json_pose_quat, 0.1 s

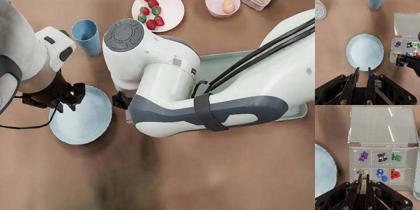R 381 99 43, -1 0 -100, 0 -100 0, 15. L 363 271 161, 0 0 -100, 2 -100 0, 27. Camera 110 74 750, 36 -4 -93, -13 -99 -1
{"right": {"position": [0.381, 0.099, 0.043], "rotation": [0.002, 1.000, 0.002, -0.003], "gripper": 0.015}, "left": {"position": [0.363, 0.271, 0.161], "rotation": [0.002, 1.000, 0.010, 0.001], "gripper": 0.027}}

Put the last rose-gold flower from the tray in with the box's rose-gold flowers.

{"right": {"position": [0.383, 0.102, 0.039], "rotation": [0.001, 1.000, 0.003, -0.003], "gripper": 0.000}}
